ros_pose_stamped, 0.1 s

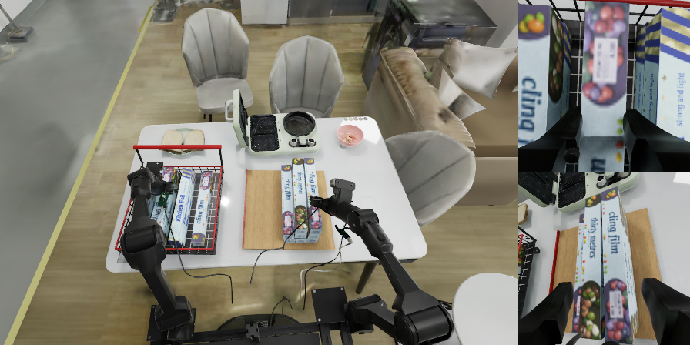R 321 -199 236, 67 23 -70, -3 -94 -34, 68. L 451 402 126, 35 -1 -94, -4 -100 -1, 36. Camera -118 30 1055, 57 -1 -82, -4 -100 -1
right_pose: {position: {x: 0.3210, y: -0.1989, z: 0.2358}, orientation: {x: -0.920, y: 0.074, z: -0.352, w: 0.156}}
right_gripper: {position: 0.0679}
left_pose: {position: {x: 0.4505, y: 0.4019, z: 0.1258}, orientation: {x: 0.984, y: -0.022, z: 0.177, w: 0.000}}
left_gripper: {position: 0.0364}

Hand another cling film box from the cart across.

right_pose: {position: {x: 0.3211, y: -0.1989, z: 0.2358}, orientation: {x: -0.920, y: 0.074, z: -0.352, w: 0.156}}
left_pose: {position: {x: 0.4476, y: 0.3859, z: 0.1709}, orientation: {x: 0.982, y: -0.019, z: 0.188, w: 0.019}}
left_gripper: {position: 0.0218}
